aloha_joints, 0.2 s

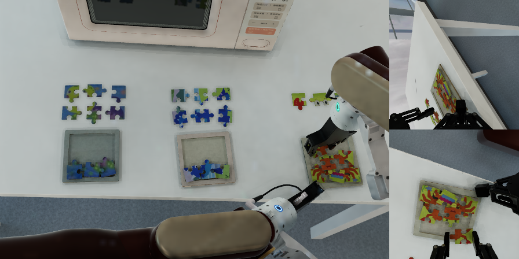R joints 101 39 -131 -73 -57 -61 12, 464 -309 39, -6 -2 -100, -33 94 0, 37. L joints -48 -5 93 -72 34 26 -22, 382 -302 13, 43 -69 -58, -37 45 -81, 0. Camera 168 12 892, 36 -8 -93, -1 -100 8
[-0.839, -0.081, 1.630, -1.248, 0.588, 0.446, -0.377, 0.00, 1.764, 0.679, -2.287, -1.278, -0.989, -1.063, 0.205, 0.52]

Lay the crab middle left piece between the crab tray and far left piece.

[-0.841, -0.083, 1.633, -1.246, 0.590, 0.449, -0.383, 0.00, 1.719, 0.599, -2.279, -1.124, -0.822, -1.042, 0.288, 0.46]
